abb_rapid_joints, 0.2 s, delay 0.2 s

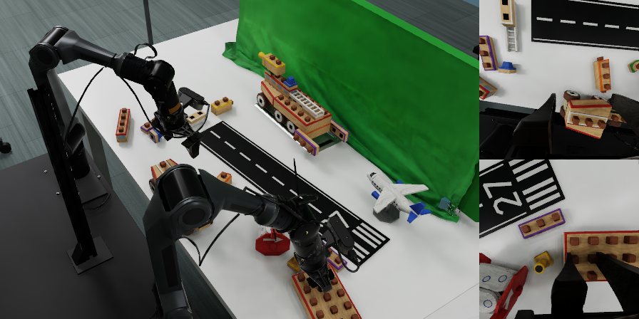R joints -14 92 -49 1 35 -1, 312 -378 53, 27 -7 -96, -26 -97 -1, 45. L joints -45 89 -67 9 66 -59, 240 102 129, 17 0 -98, 20 -98 3, 98. Camera -192 -832 994, 41 62 -67, 84 -55 0
T_ROB_R: MoveAbsJ [-14.2,92.4,-48.8,0.7,34.8,-0.6], vmax, fine, tool0;
T_ROB_R: g_MoveTo 45.2;
T_ROB_L: MoveAbsJ [-45.3,89.3,-67.4,8.6,65.6,-58.9], vmax, fine, tool0;
T_ROB_L: g_MoveTo 98.4;

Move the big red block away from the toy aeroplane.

T_ROB_R: MoveAbsJ [-14.2,93.3,-48.1,0.7,34.9,-0.7], vmax, fine, tool0;
T_ROB_R: g_MoveTo 0.0;
T_ROB_L: g_MoveTo 99.7;
